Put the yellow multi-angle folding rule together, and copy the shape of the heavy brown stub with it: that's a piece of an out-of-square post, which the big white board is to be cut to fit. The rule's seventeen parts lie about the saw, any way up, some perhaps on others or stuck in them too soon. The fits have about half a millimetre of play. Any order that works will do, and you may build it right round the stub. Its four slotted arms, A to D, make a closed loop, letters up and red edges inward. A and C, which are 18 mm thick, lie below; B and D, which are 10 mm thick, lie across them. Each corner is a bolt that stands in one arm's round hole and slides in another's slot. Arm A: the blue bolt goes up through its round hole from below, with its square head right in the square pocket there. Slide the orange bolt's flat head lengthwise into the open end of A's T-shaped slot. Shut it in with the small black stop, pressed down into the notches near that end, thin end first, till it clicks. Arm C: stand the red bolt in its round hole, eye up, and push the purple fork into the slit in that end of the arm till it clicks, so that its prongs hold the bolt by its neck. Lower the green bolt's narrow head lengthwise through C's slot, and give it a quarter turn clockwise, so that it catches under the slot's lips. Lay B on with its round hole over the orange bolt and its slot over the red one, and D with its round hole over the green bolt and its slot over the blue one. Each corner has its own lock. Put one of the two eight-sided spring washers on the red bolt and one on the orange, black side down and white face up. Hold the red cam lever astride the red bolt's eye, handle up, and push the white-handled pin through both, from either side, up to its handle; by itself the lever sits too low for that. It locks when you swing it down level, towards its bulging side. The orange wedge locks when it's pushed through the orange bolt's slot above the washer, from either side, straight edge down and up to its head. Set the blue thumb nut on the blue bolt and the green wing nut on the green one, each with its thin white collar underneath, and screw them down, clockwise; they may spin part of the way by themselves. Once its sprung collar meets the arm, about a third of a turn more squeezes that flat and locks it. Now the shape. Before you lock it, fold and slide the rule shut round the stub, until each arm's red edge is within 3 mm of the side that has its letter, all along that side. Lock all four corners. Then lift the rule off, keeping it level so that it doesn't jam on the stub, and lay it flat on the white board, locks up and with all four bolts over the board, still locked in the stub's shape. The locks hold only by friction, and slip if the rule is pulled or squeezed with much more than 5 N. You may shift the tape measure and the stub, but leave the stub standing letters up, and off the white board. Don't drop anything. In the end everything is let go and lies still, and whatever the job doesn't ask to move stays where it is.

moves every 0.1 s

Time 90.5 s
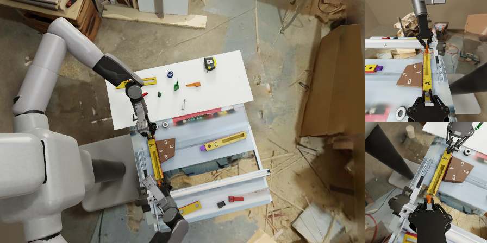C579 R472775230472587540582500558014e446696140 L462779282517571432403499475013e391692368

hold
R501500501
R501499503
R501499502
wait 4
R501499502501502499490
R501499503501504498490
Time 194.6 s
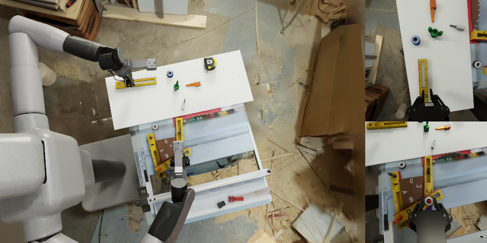C579 R496775262500587550600500499030e460695160 L440773352508600501511500401018e359690370

R500506500
R500504499
hold
hold
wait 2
R498500498
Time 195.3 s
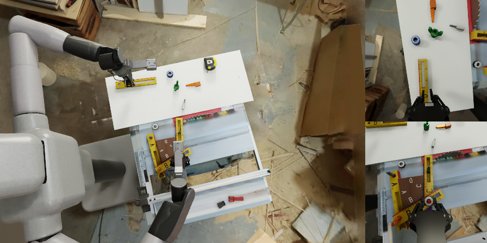C579 R496776262500587550600500499030e460696161 L440773352508600501511500401018e359690370

R496500497
R496500498
R497500499
hold
hold
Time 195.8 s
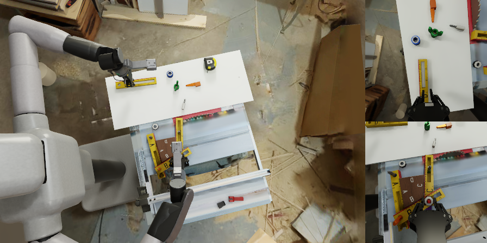C579 R495776261500587550600500499030e459696160 L440773352508600501511500401018e359690370

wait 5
R500500500500500500514
R500500500500500500513
R500500500500500500510
hold
hold
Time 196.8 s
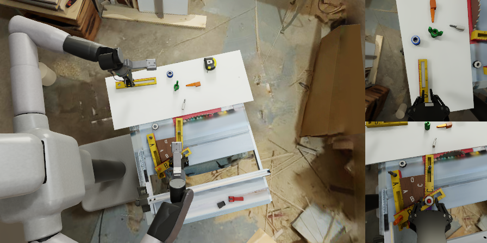C579 R495776261500587550600500499041e459695159 L440773352508600501511500401018e359690370

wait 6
R500497499 L500506500
R500494498 L500512500
R501487497 L499510499
R502483497 L499504499
R500477489507496499500
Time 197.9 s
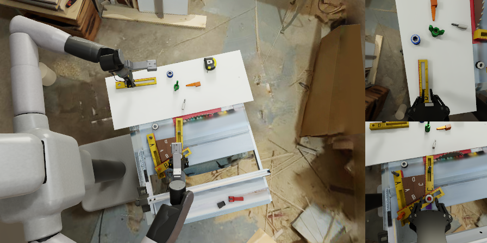C579 R494772260499586552600501501041e457694156 L440776352509600501511500401018e359690370

R497473482514493499500
R501475466516494498500
R500478457516493498500
R501483457517493498500
R500488462519492498500e472512473
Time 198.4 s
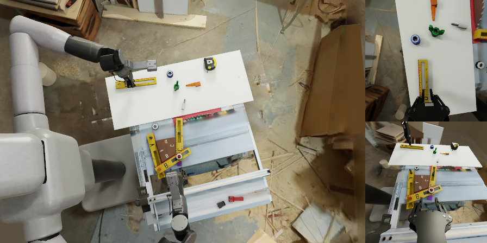C579 R492759244491566575598494516041e445693140 L440776352509600501511500401018e359690370

R501497476511496499500e484511486
R503504489
hold
hold
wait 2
L500504500501499500500
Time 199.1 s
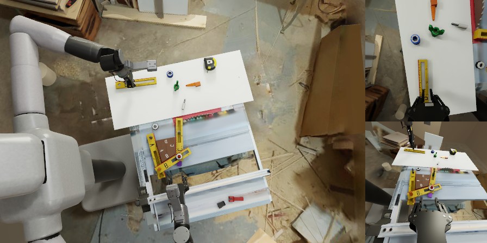C579 R492759240491561579598493517041e441696136 L440776352509600501511500401018e360690370

L500508500
L500511499
L500511499
L500509500
L499508500
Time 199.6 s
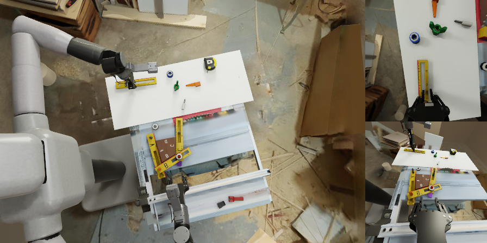C579 R492759240491561579598493517041e441696136 L440780352509600502512501401018e361691370

L500505500
L500506500
L500507501
L499507500
L500504500
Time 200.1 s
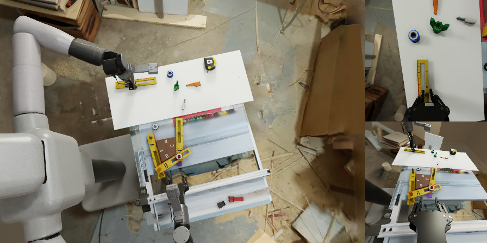C579 R492759240491561579598493517041e441696136 L440783352508600502512501401018e362691370

hold
hold
hold
L500500500500500499483
L500500500500500499483
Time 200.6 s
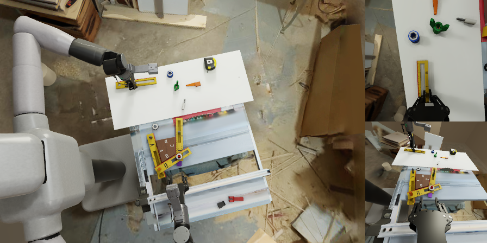C579 R492759240491561579598493517041e441696136 L440783352509600502512501401011e362691370

L499500500500500500490
L499500500500500500490
L499500500500500500490
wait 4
L500496500
L500492500
L501489500
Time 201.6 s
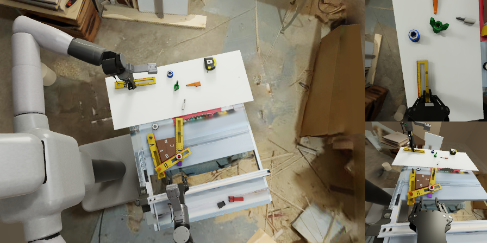C579 R492759240491561579598493517041e441696136 L439782352508600501512500401011e362691370

L503488501
L510486499501511500490
L518484498502523501490
L526480495502529501490
L519487494501517501490
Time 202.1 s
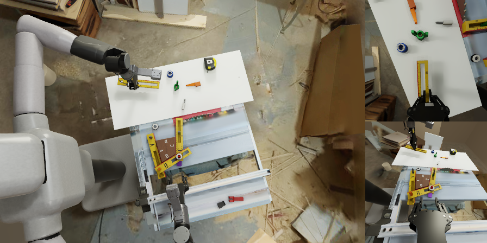C579 R492759240491561579598493517041e441696136 L444777349507600500487500401011e367689370

L522482495503525502490e534458499
L531475493504534502490e542455496
L535471489505538502490e546457492
L536472482505540503490e549459488
L537475475504542503490e551461483
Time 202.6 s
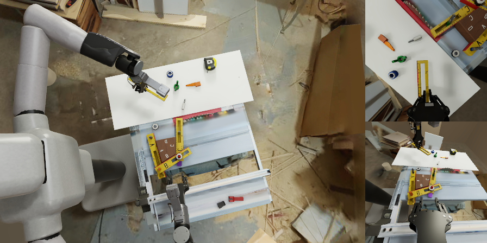C579 R492759240491561579598493517041e441696136 L457769341505600499440502420011e384675368

L536478470503541503490e550466480
L533481469503538503490e545474479
L530484468502534502490
L529486467501532501490
L526488467501533501490e532495481
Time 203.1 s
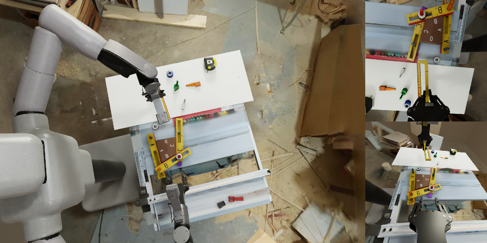C579 R492759240491561579598493517041e441696136 L472762324500600501403500474011e404663357

L525489466500533502490e530500482
L521492463499532502490
L519493464499532501490
L515494465499533502490
L513496467499533502490
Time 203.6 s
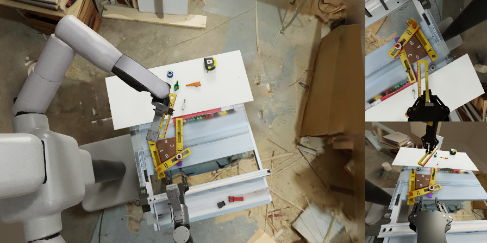C579 R492759240491561579598493517041e441696136 L480758307496600500406496534011e417662347

L509498468498532501490
L506500470498532501490
L501502473498532501490
L498504475498532502490
L494507479497532502490e511497485
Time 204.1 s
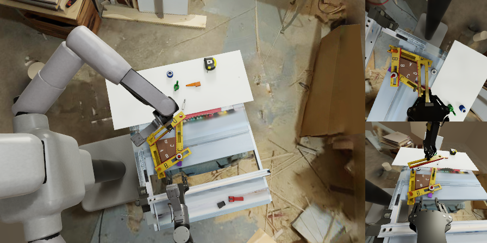C579 R492759240491561579598493517041e441696136 L480760293493600499442496582011e425664340

L492509482497533501490e509496486
L488511491498532501490
L484513493497531502490
L489515495498518502490
L496514496499504501490
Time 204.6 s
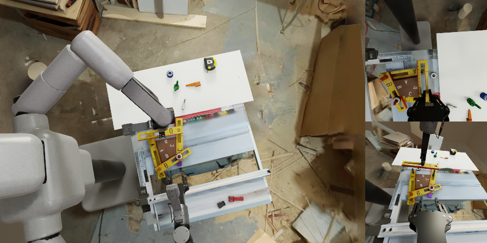C579 R492759240491561579598493517041e441696136 L475767290490599500484498599011e427665337

L500508497
L501502498
L502499499
L502499499
L502499499
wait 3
L502503499499500499490
L502507499499500498490
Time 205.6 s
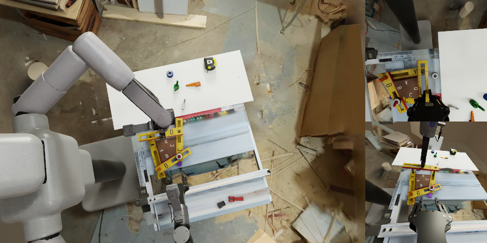C579 R492759240491561579598493517041e441696136 L475768289491600499484499599011e428666337

L500510500
L498511500
L498511500
L499510500
L499508500
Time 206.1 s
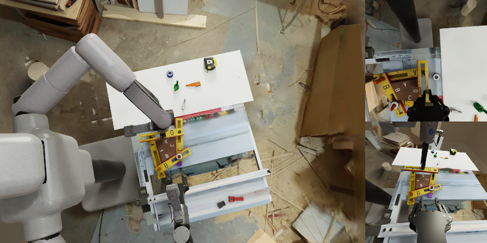C579 R492759240491561579598493517041e441696136 L475773289492600499484500599011e429669337

L499508501
L499509501
L498510501
L497507501
L497504501
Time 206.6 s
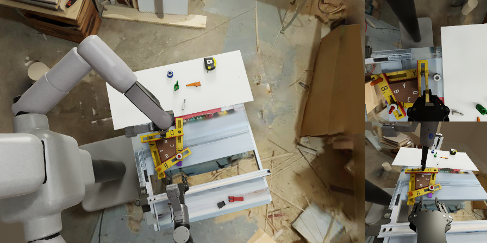C579 R492759240491561579598493517041e441696136 L476775289492600499484500599011e429670337

L498503501
L498503501
L498503501
L498502501
L498502501
L498502501
L498502501
L498502501
L498502501
L498502501
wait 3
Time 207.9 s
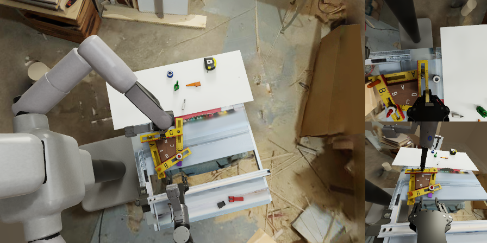C579 R492759240491561579598493517041e441696136 L475777289491600499484500599011e430671337

L502497499
L502497499
L503498501500498500490
L504498502500497501490
L504501502
L502505501
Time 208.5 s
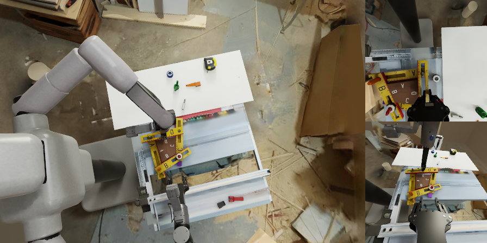C579 R492759240491561579598493517041e441696136 L475777290490600499481500598011e430671337

L501504500
L501504500
L502506500e501508503
L501506500e500508503
L501504499
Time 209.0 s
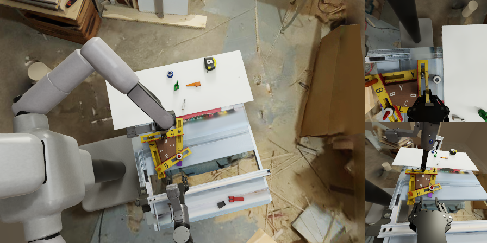C579 R492759240491561579598493517041e441696136 L475779290490600499482499598011e430674337

L501503499
L501502499
hold
hold
hold
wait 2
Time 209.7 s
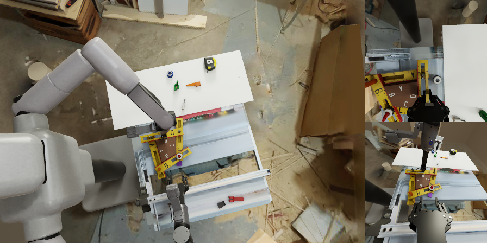C579 R492759240491561579598493517041e441696136 L475780289490600499482499598011e431674337

L501500500500500500514
L501500500500500500507
hold
hold
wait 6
R499495480 L500496500
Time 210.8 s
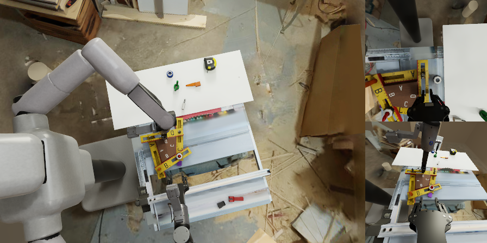C579 R492759239490561578598493518041e440696136 L476780289490600499481499598018e431674337

R497490460 L500493500
R501496447500501500500 L500488500
R501504447 L499485500
R501506466 L502474510502488497500
R501504487 L505466521504477495500
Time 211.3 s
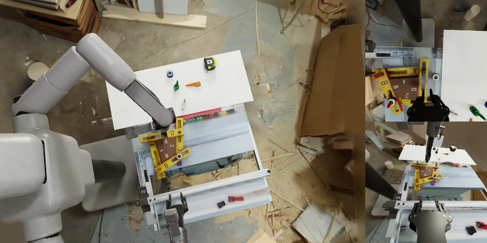C579 R491758219490561579598493518041e431694129 L477771291493600499470498595018e428669339

L511467540505474495500
L514474552505474495500
L515482560505475495500
L515487561505476496500
L515494562504476496500
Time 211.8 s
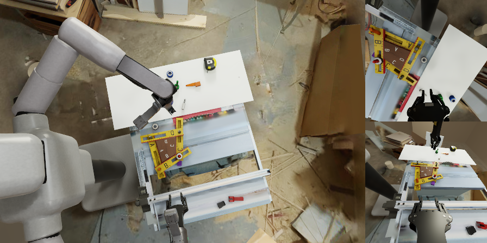C579 R491758219490561579598493518041e431694129 L484760317500600506432496573018e418664348

L516498563504477496500
L515507563505475496500
L514513561505472495500
L509525547505472496500e501521508
L505532534505472496500e505525505
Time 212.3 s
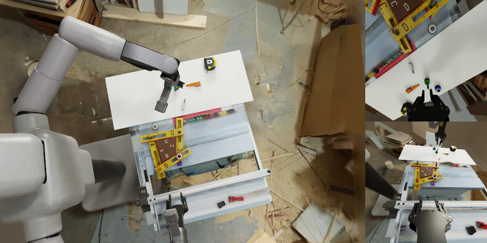C579 R491759219490561579598493518041e431694129 L493766345505599516406499533018e416669352

L500531514502484498500
L498524505500496500500
L499513501
L499506500
hold
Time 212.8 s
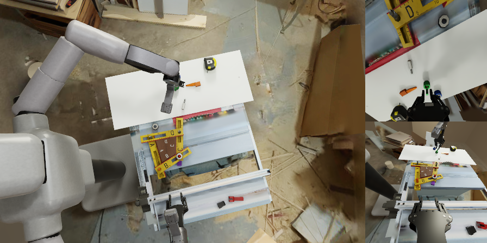C579 R491759219490561579598493518041e431694129 L493773348504598517403500525018e417674352

hold
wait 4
L499502501500500500518
L499503501500500500518
L499504501500500500512
L499505501
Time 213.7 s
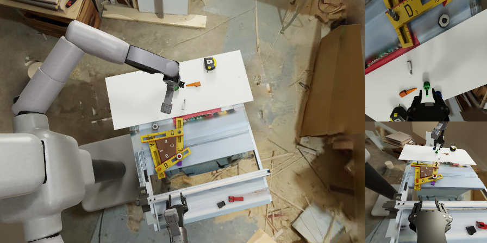C579 R491759219490561579598493518041e431694129 L493775348504598517403500525034e417675352

L499505501
L499505502
L500508502
L500510502
L499511501
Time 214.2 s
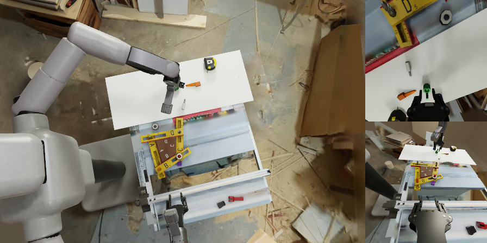C579 R491759219490561579598493518041e431694129 L493778348504598517403500525035e418676352

L499509501e501510501
L500507501e501510502
L500507500
L500507500
L500506500
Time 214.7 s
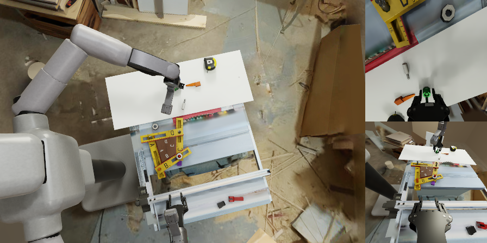C579 R491759219490561579598493518041e431694129 L492782349504598517403500525035e418679352

L501503500
hold
hold
hold
L501499500500499500465
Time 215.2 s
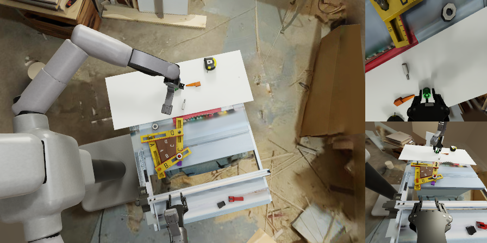C579 R491759219490561579598493518041e431694129 L493783349504598517403500525030e419680352

L500499500500499500465
L500500500500500500475
L500500500500500500475
L499500499500500500475
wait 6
L500496500
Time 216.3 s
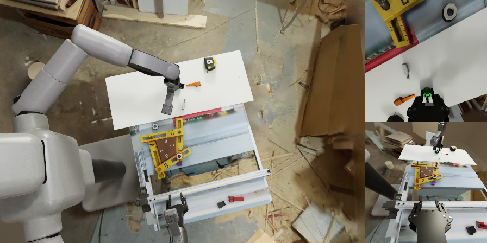C579 R491759219490561579598493518041e431694129 L493783349504598518403500525026e419680352

L500492500
L501489501
L501489500
L502472484500491500490
L502455467500483500490
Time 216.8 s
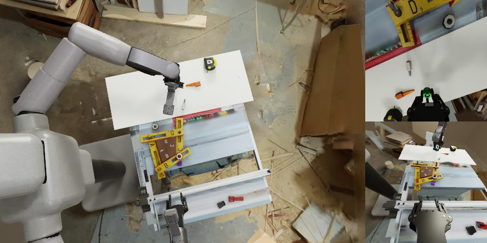C579 R491759219490561579598493518041e431694129 L491777348502598518402498518026e418677352

L509453448500485499490
L508463440500487499490
L506474434500488499490
L506479433500488499490
L506487431500488500490e525487460
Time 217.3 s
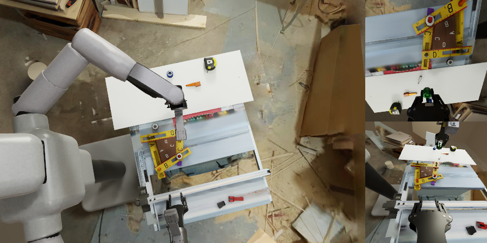C579 R491759219490561579598493518041e431694129 L494759314497598517401499487026e427670340

L507492430500487500490e526490455
L507509442501483499490
L506527447500479499490
L500529469500488501490
L499521487e507507487
